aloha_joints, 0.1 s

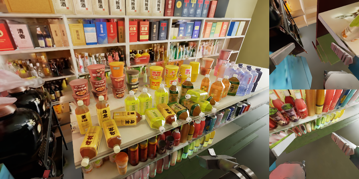R joints 110 -90 71 83 -11 -58 -157, 537 -427 -86, 73 -2 -68, -1 -100 2, 78. L joints -80 -90 106 -97 22 43 -25, 505 436 -160, 73 2 -68, 1 -100 -2, 78. Torso joints 254. Base. Camera 68 0 604, 89 -4 -46, -4 -100 0
[-1.393, -1.572, 1.858, -1.697, 0.388, 0.755, -0.436, 1.00, 1.915, -1.563, 1.235, 1.453, -0.196, -1.009, -2.740, 1.00, 0.254, 0.000, 0.000, 0.000]

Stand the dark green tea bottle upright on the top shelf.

[-1.393, -1.572, 1.858, -1.697, 0.388, 0.755, -0.436, 1.00, 1.915, -1.563, 1.235, 1.453, -0.196, -1.008, -2.740, 0.99, 0.254, 0.009, -0.005, 0.014]
